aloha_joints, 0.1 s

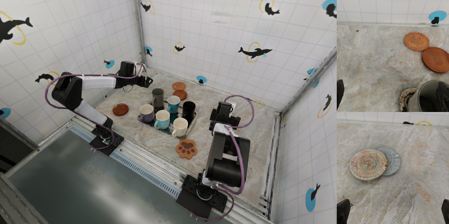R joints 13 77 36 8 15 4, 383 -263 141, 85 -8 -52, -4 -100 9, 96. L joints -4 70 40 2 1 -1, 386 283 194, 88 -6 -47, -5 -100 3, 96. Camera -249 -264 783, 58 34 -74, 51 -86 0
[-0.069, 1.227, 0.707, 0.027, 0.015, -0.016, 1.00, 0.235, 1.337, 0.622, 0.133, 0.263, 0.071, 1.00]

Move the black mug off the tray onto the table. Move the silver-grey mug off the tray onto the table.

[-0.133, 1.357, 1.040, -0.523, -0.011, -0.013, 1.00, 0.349, 1.431, 0.912, -0.318, 0.191, 0.013, 1.00]
